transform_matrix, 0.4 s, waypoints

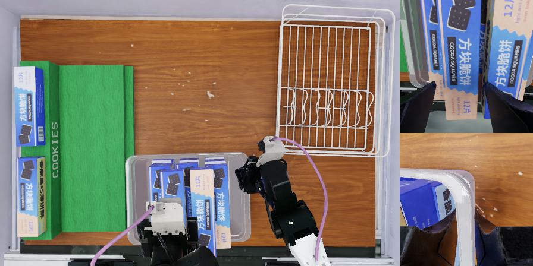R 335 -112 101, 44 38 -81, 3 -91 -41, 17. L 228 64 276, 47 1 -88, 5 -100 1, 66. Camera 452 8 971, -2 0 -100, 2 -100 0
right matrix: 0.895 0.031 0.444 0.335 -0.157 -0.911 0.380 -0.112 0.417 -0.410 -0.811 0.101; gripper: 0.017
left matrix: 0.880 0.050 0.471 0.228 0.050 -0.999 0.013 0.064 0.471 0.012 -0.882 0.276; gripper: 0.066

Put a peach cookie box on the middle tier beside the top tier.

right matrix: 0.899 0.028 0.437 0.333 -0.156 -0.912 0.379 -0.113 0.409 -0.409 -0.816 0.100; gripper: 0.000
left matrix: 0.869 0.069 0.489 0.246 0.050 -0.997 0.051 0.067 0.492 -0.020 -0.871 0.228
